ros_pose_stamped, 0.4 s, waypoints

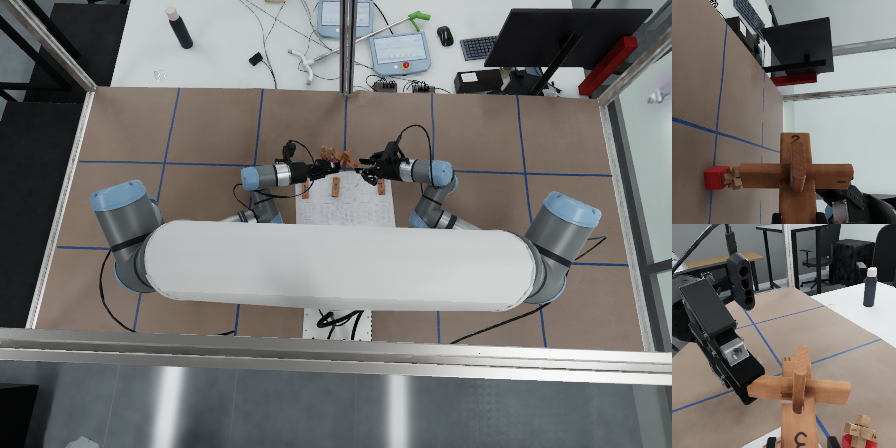R 453 -65 330, 31 80 -51, 91 -40 -8, 38. L 441 21 338, 27 -93 -25, -2 -26 97, 28. Camera -181 -4 1635, 30 1 -95, 3 -100 -1
right_pose: {position: {x: 0.4534, y: -0.0649, z: 0.3303}, orientation: {x: -0.740, y: -0.457, z: -0.394, w: 0.298}}
right_gripper: {position: 0.0384}
left_pose: {position: {x: 0.4407, y: 0.0211, z: 0.3377}, orientation: {x: 0.785, y: 0.074, z: 0.114, w: 0.604}}
left_gripper: {position: 0.0276}

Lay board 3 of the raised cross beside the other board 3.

right_pose: {position: {x: 0.4555, y: -0.0573, z: 0.3254}, orientation: {x: -0.741, y: -0.456, z: -0.393, w: 0.298}}
right_gripper: {position: 0.0381}
left_pose: {position: {x: 0.4409, y: 0.0213, z: 0.3375}, orientation: {x: 0.786, y: 0.074, z: 0.114, w: 0.603}}
left_gripper: {position: 0.0004}
